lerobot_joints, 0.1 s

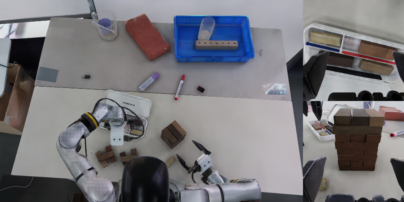R joints -21 -76 99 5 32 -75 -27, 190 -147 57, 75 64 -14, 65 -76 -1, 80. L joints -87 55 -86 10 12 -48 -68, 270 119 66, 0 -1 -100, -1 100 -1, 80. Camera -16 -16 1086, 37 1 -93, 1 -100 0
{"right_j1.pos": -20.9, "right_j2.pos": -75.7, "right_j3.pos": 98.8, "right_j4.pos": 5.0, "right_j5.pos": 31.5, "right_j6.pos": -75.4, "right_j7.pos": -27.3, "right_grip.pos": 99, "left_j1.pos": -87.1, "left_j2.pos": 54.8, "left_j3.pos": -86.1, "left_j4.pos": 10.3, "left_j5.pos": 11.8, "left_j6.pos": -48.1, "left_j7.pos": -67.9, "left_grip.pos": 99}

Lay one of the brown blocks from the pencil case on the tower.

{"right_j1.pos": -20.9, "right_j2.pos": -75.8, "right_j3.pos": 98.8, "right_j4.pos": 5.0, "right_j5.pos": 31.5, "right_j6.pos": -75.4, "right_j7.pos": -27.3, "right_grip.pos": 100, "left_j1.pos": -88.2, "left_j2.pos": 50.2, "left_j3.pos": -83.8, "left_j4.pos": 29.4, "left_j5.pos": 22.5, "left_j6.pos": -72.7, "left_j7.pos": -58.8, "left_grip.pos": 100}
